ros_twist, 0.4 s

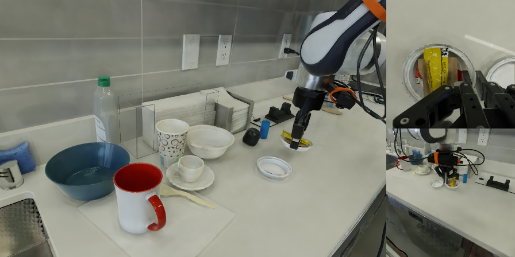R 480 -151 65, -2 3 -100, -33 94 3, 9. Camera 218 498 395, 66 -61 -44, -65 -76 8

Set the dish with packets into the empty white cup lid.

twist: {linear: {x: 0.011, y: 0.110, z: -0.002}, angular: {x: -0.01, y: -0.01, z: -0.13}}
gripper: {position: 0.000}
